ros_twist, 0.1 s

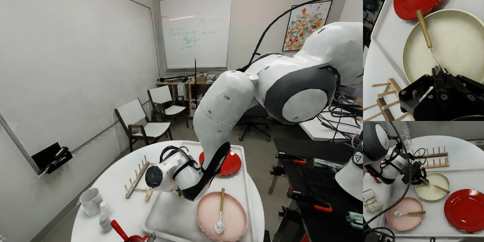R 634 -42 37, -2 -62 -78, -57 65 -50, 8. Camera 424 460 670, 30 -84 -44, -95 -30 -7

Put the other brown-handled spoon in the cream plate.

twist: {linear: {x: 0.013, y: -0.002, z: -0.006}, angular: {x: -0.04, y: -0.02, z: 0.04}}
gripper: {position: 0.002}
